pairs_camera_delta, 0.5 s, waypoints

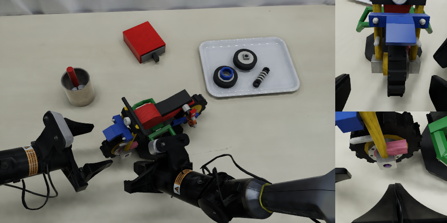R -60 120 682, -68 -10 73, 74 -12 67, 0. L -153 73 677, 72 -12 69, 51 77 -39, 89. Camera 737, 4 -47 -88

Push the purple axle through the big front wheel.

R: position x=-17 y=-9 z=+7 rotation rx=+0.3 ry=-1.5 rz=+0.6 | L: position x=+1 y=+3 z=-4 rotation rx=-0.3 ry=+0.3 rz=+0.2 grip=+1
